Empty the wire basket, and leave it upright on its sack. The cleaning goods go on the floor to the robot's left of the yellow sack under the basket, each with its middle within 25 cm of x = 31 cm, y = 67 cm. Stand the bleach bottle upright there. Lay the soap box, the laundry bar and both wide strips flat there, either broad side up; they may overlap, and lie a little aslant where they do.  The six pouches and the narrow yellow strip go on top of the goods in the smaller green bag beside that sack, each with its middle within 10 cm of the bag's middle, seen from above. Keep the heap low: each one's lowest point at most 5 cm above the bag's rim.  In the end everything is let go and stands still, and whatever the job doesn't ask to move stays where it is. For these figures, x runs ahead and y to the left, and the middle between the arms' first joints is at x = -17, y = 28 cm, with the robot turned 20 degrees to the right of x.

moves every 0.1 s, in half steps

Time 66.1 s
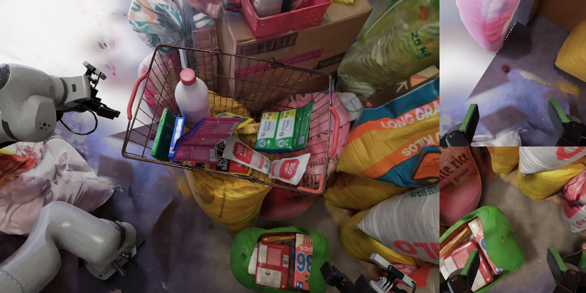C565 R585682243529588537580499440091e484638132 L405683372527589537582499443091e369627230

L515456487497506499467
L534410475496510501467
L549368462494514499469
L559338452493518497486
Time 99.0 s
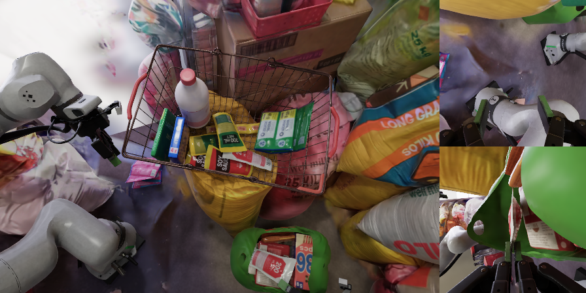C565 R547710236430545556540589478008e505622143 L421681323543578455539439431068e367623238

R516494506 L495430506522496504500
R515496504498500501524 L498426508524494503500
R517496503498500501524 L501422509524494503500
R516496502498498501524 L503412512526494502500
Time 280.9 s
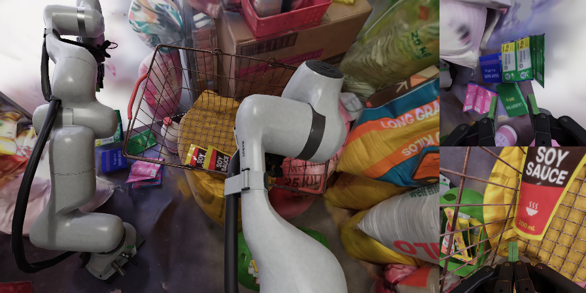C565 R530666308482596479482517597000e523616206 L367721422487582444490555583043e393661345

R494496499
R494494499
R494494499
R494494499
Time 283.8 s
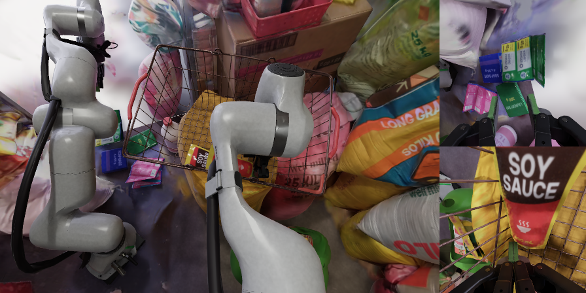C565 R528672308496596474498526596000e520616209 L367721422487582444490555583043e393661345

R458524555495498493500
R451522563497498495500
R447524568497498495500
R444524574
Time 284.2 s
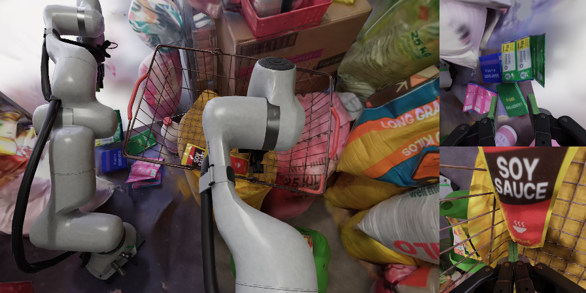C565 R524671311498596473498526596000e519618212 L367721422487582444490555583043e393661345

R443524580
R442524585
R443524590
R444526592
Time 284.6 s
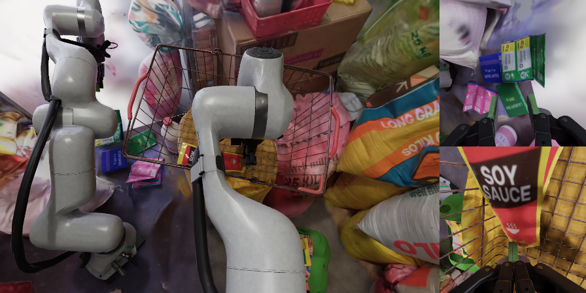C565 R521670315499596473498527596000e518620218 L367721422487582444490555583043e393661345

R500500500
hold
R502502496
R502502496
R502480492
R501458487
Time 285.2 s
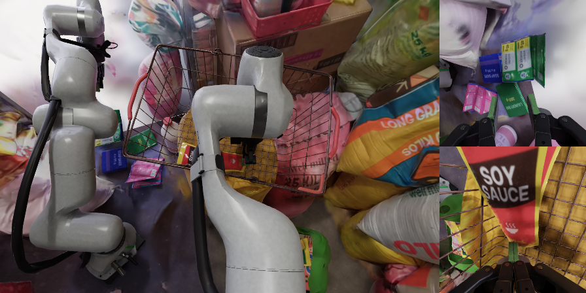C565 R520670316499596473498527596000e518620218 L367721422487582444490555583043e393661345

R502436484
R502420482
R503438486
R503462493
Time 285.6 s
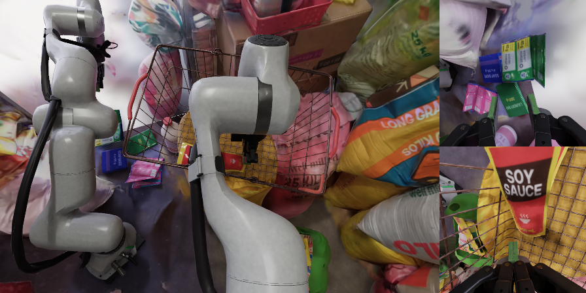C565 R520660313499597474498526597000e518620218 L367721422487582444490555583043e393661345

R503486498
R504498499
R504500499
R504500499
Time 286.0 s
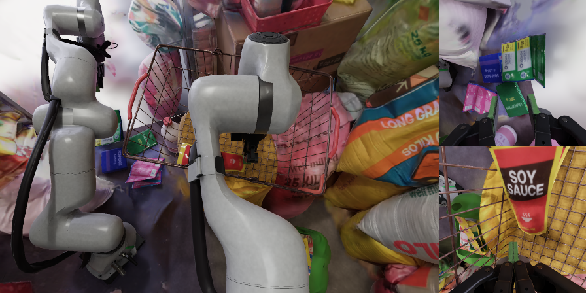C565 R520659313499596474498526596000e518620218 L367721422487582444490555583043e393661345

R504500502
R505500507
R505500507
R505500507
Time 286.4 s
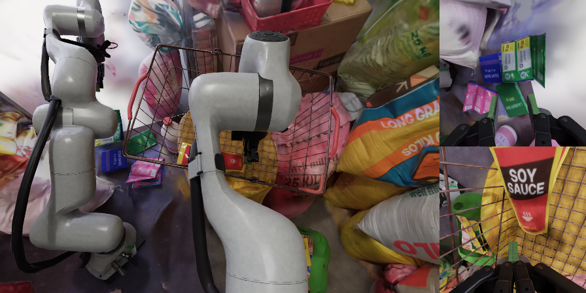C565 R521659313499596472498528596000e518621219 L367721422487582444490555583043e393661345

R502500503
hold
hold
R498498497
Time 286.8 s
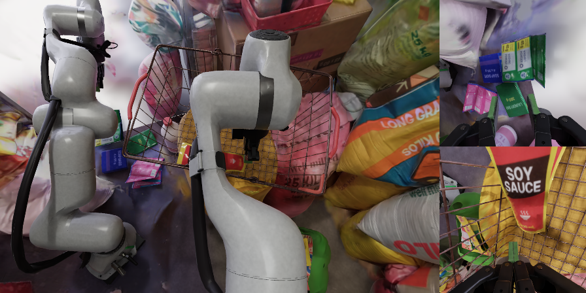C565 R521659314499596472498528596000e518622220 L367721422487582444490555583043e393661345

hold
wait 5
R493508483500514507500
R486518469498528518500
R481532457497540524500
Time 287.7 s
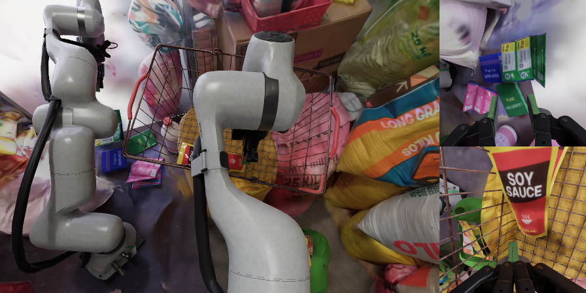C565 R519660312492595471502529596000e518621219 L367721422487582444490555583043e393661345

R482544452496546527500
R487554463498536518500
R490560475498524511500
R491554487501514504500
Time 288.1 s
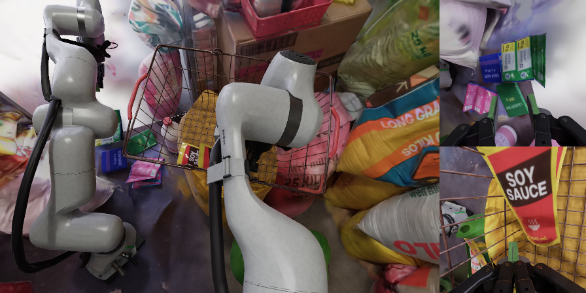C565 R518666308480594471512532594000e521618213 L367721422487582444490555583043e393661345

R491548497501510502500
R491542501503508501500
R491536501503508501500
R491534501502506499500
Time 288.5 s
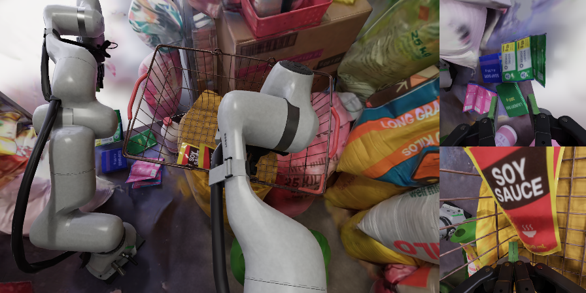C565 R518672309478593471513532594000e521618212 L367721422487582444490555583043e393661345

R491532501502506499500
R491524501503506498500
R491522501504506499500
R493518514511506498500
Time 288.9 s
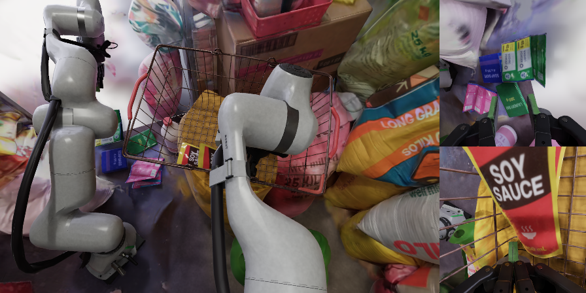C565 R518674308478593471513532594000e521617211 L367721422487582444490555583043e393661345

R495514525517506496500
R496512537521506495500
R500510546525506495500
R499510549527506494500
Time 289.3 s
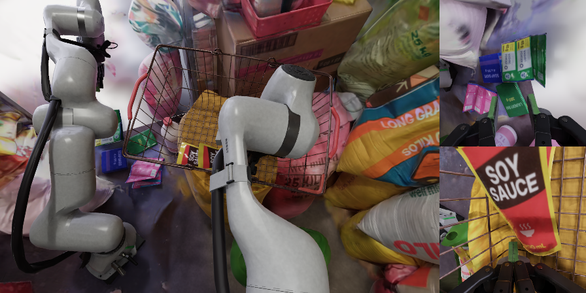C565 R519673312478595478514525596000e521616209 L367721422487582444490555583043e393661345

R502510549528504491500
R502510549528504491500
R504512548528504491500
R505514535520502491500
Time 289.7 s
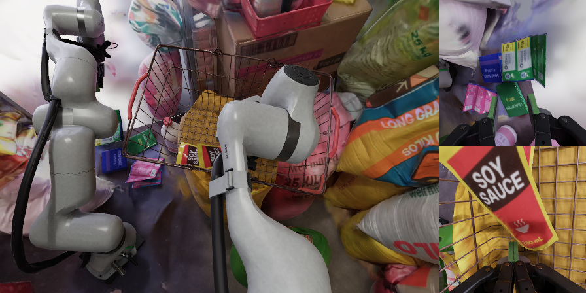C565 R519672317478597489516514598000e521615206 L367721422487582444490555583043e393661345

R504516524513502491500
R502490511509500492500
R502462503507500493500
R497452507513488498540
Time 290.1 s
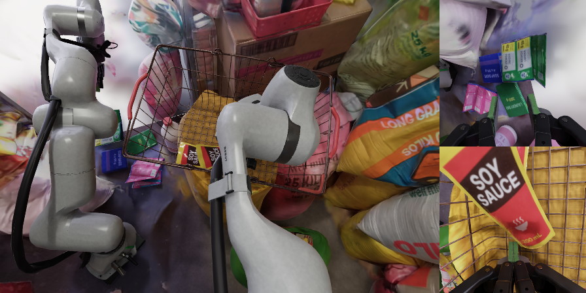C565 R519670319479597493516511598000e522615205 L367721422487582444490555583043e393661345

R492448510518476502540
R489462512520464508540
R486476515522460511540
R485488520521460513540
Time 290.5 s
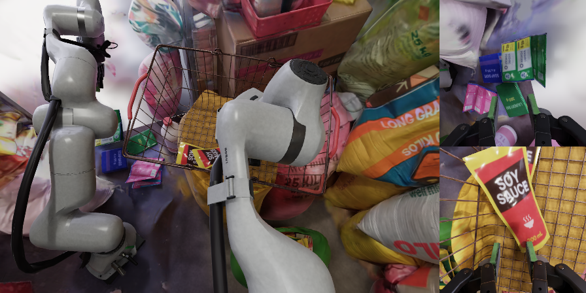C565 R517664320476597498498501600045e522615204 L367721422487582444490555583043e393661345

R490496524521464513534
R495498521518470512522
R495500521518472512509
R496504522518472512500
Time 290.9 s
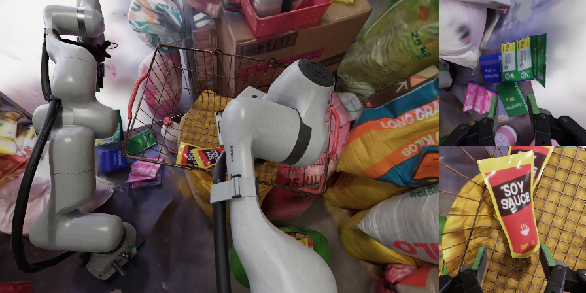C565 R515662322470595501480492598073e522615204 L367721422487582444490555583043e393661345

R496506522517474510500
R500508517512484507500
R502510513508492504500
R503510512
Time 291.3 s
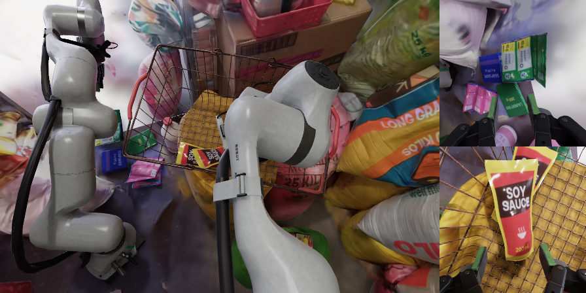C565 R514662323466594503471487595073e522615204 L367721422487582444490555583043e393661345

R503510512
R505510511
R505510511
R504510509
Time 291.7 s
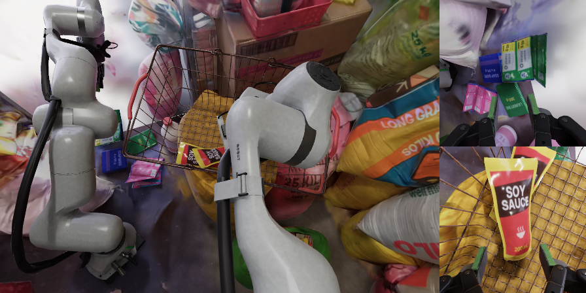C565 R514662324466594504471485595073e522615204 L367721422487582444490555583043e393661345

R502506506
R499504503
hold
hold
hold
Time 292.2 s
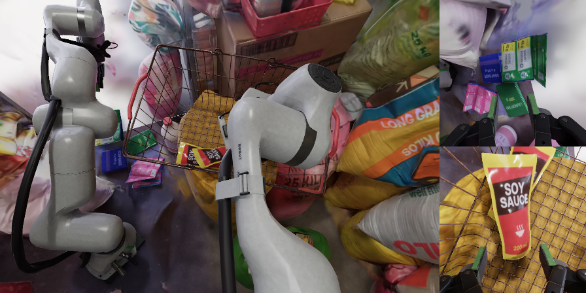C565 R514663325465594504471485595073e522615204 L367721422487582444490555583043e393661345

hold
hold
hold
hold
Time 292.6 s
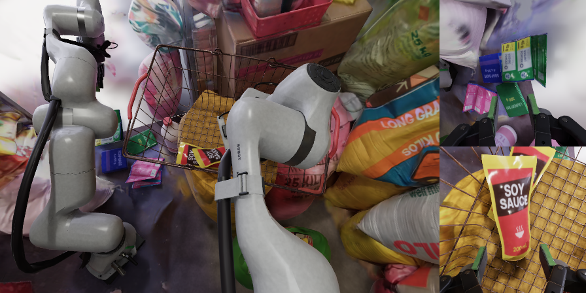C565 R514663325466594504471485595073e522615204 L367721422487582444490555583043e393661345

hold
R496502501494496485500
R488508501489492473500
R486512500483488461500
R482512502480488453500
R485510506478488450500
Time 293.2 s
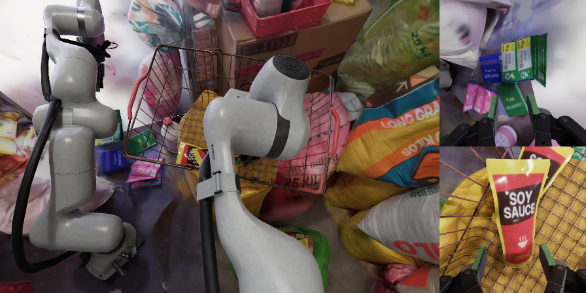C565 R511665323480598497462495592073e520616207 L367721422487582444490555583043e393661345

R490508510478490450500
R492506510480490449500
R495506511480492449500
R497504509483492454500
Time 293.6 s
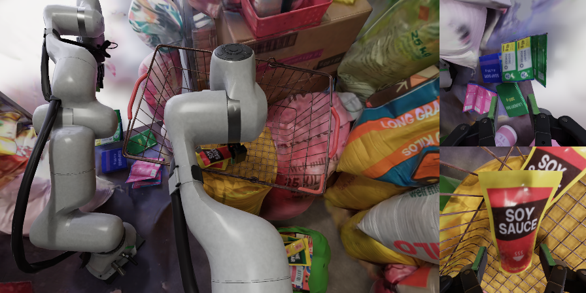C565 R508668324504599487455514588073e514620216 L367721422487582444490555583043e393661345

R498502508483494458500
R506504505489498469500
R514508503494504480500
R519512499497506488500
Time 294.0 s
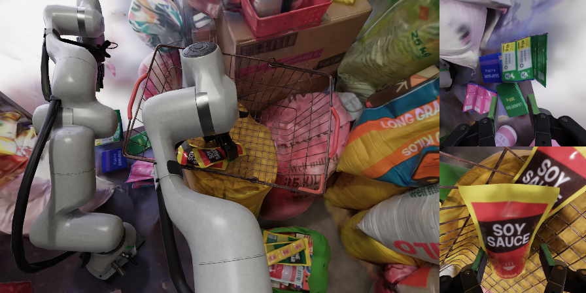C565 R506671325516597482454523586073e510623222 L367721422487582444490555583043e393661345

R523512491499506491500
R524514489499506491500
R524518489500506493500
R522514490502506492500
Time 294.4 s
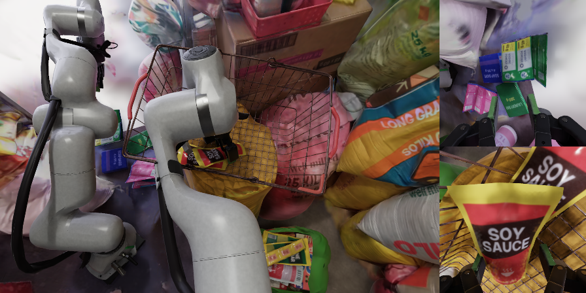C565 R506673325517597481454525585073e510623222 L367721422487582444490555583043e393661345

R522506490503506493500
R521504488502506492460
R521504488500506493460
R519504489500506493460
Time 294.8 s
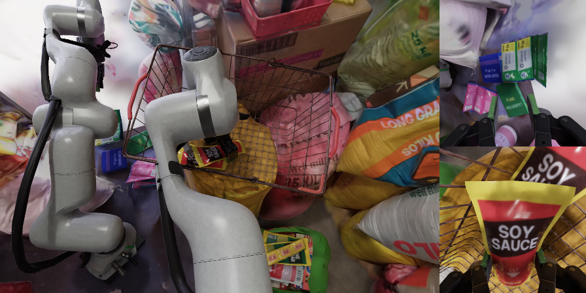C565 R507673325517597482455524586057e510623221 L367721422487582444490555583043e393661345

R519506489500506493460
R518506488500504493460
R517506489498502494460
R515506490498502497460
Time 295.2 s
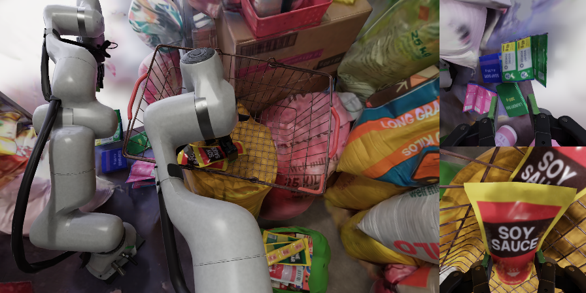C565 R507673324519597482457524587056e511622220 L367721422487582444490555583043e393661345

R512506492
R511506495
R508504497
R506504498
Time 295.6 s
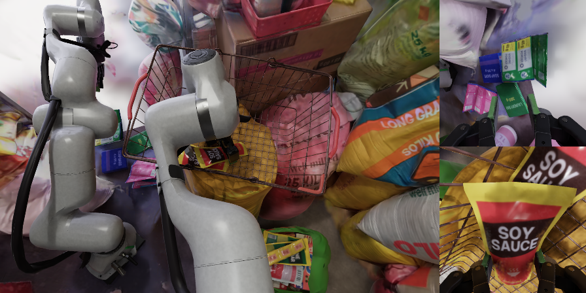C565 R508673324520596482457525587056e511622220 L367721422487582444490555583043e393661345

R507476500
R508446502
R513404498501502502490
R511362502507502507490
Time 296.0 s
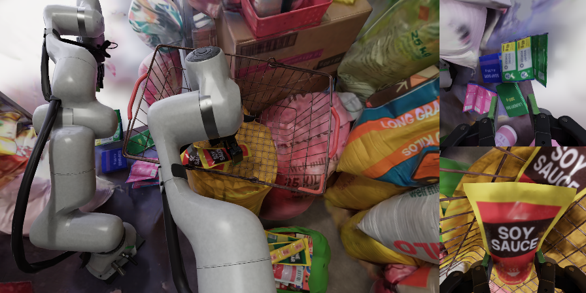C565 R512669321520596480460527588056e512622220 L367721422487582444490555583043e393661345

R517334500513502513490
R522324497520504518490
R529332485523504523490
R532340476525506526490
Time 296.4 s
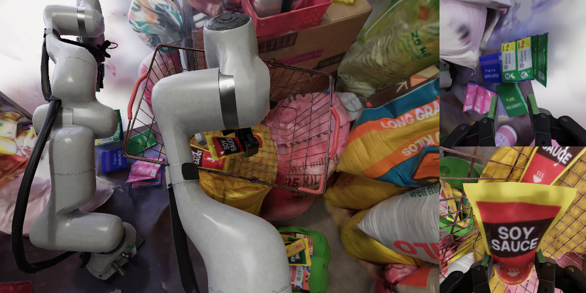C565 R519647319515598487465518592056e515621219 L367721422487582444490555583043e393661345

R535348455526506528490
R538352438528504527490
R535364416527502525490
R535376399527502522490
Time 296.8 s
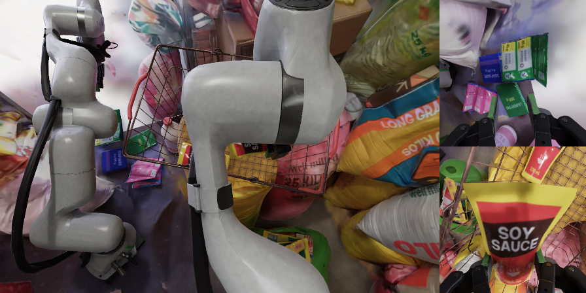C565 R529628311506600499471503596056e520618211 L367721422487582444490555583043e393661345

R513414419520498518490
R491450448513494515490
R476476482508490512490
R471490507507490510490
